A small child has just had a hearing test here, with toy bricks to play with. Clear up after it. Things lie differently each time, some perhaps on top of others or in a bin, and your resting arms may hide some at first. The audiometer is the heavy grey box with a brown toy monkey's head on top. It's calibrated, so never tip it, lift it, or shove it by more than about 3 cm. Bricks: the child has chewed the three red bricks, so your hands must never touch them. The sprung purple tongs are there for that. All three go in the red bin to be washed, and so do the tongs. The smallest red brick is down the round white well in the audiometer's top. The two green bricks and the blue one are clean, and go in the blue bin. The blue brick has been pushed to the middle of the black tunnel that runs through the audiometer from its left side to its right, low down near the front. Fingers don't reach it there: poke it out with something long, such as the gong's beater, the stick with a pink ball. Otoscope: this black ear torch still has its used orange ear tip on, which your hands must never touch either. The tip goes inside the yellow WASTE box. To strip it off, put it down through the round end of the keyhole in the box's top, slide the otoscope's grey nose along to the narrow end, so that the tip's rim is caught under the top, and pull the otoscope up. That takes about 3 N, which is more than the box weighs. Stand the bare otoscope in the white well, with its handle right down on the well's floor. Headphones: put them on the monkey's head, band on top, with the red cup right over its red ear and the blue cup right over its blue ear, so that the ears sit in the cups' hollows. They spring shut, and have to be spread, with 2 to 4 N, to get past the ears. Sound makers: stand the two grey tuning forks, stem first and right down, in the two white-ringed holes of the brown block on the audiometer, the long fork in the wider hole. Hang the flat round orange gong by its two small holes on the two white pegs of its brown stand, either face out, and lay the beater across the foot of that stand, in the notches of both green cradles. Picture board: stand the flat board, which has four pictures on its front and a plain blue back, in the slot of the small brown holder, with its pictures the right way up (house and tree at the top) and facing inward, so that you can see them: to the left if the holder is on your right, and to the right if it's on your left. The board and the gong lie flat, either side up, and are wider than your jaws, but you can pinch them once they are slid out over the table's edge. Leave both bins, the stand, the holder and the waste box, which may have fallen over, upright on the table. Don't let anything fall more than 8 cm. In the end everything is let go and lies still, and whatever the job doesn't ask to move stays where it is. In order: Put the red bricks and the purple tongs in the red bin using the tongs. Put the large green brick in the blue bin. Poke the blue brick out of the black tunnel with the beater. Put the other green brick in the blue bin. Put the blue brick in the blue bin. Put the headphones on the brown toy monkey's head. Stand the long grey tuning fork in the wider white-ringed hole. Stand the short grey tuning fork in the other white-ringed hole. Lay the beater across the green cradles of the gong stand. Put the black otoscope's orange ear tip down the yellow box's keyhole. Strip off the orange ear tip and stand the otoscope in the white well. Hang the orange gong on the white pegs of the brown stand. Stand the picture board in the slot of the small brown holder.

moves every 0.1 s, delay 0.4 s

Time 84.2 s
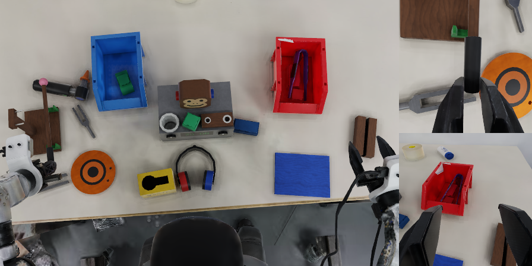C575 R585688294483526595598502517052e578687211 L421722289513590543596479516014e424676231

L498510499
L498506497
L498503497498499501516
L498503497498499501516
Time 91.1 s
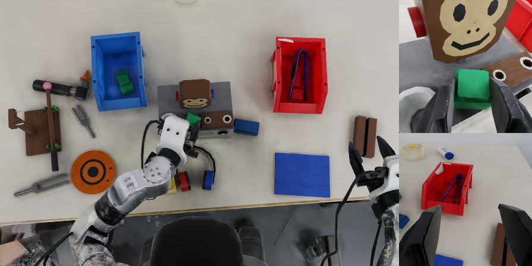C575 R586688294483526595598502517052e578687211 L501711313541542581591491459030e449703250

L501462499
L501476498
L501489498
L501497499
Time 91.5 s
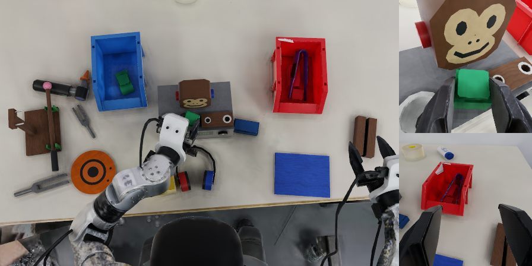C575 R586688294483526595598502517052e578687211 L500707314540542581591492460030e449702252

L502497500
L502496500
L501496500
L501497500
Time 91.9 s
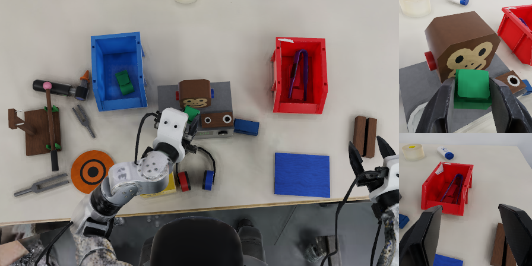C575 R586688294483526595598502517052e578687211 L500700313540543581591492460030e450700256

L501498500
hold
hold
hold
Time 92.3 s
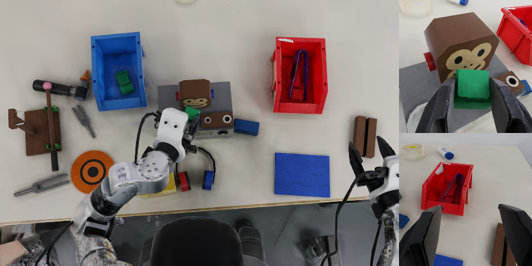C575 R586688294483526595598502517052e578687211 L500700313540543581591491459030e449700256

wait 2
L478506497495493496490
L456512493490486492490
L444513508487480488490
L446509526488479487490
L447510540487477487490
L446513544487477487490
L447513545486477486490
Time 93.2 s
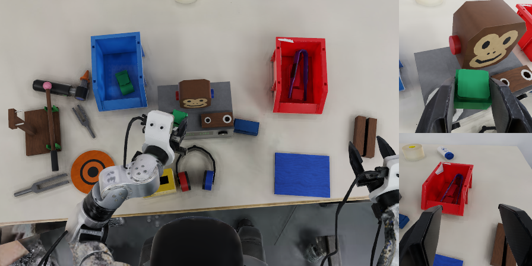C575 R586688294483526595598502517052e578687211 L491702312534547582594484470030e447700253

L445515545485476486490
L454520538487479488490
L462527532488482491490
L477532521493489495490
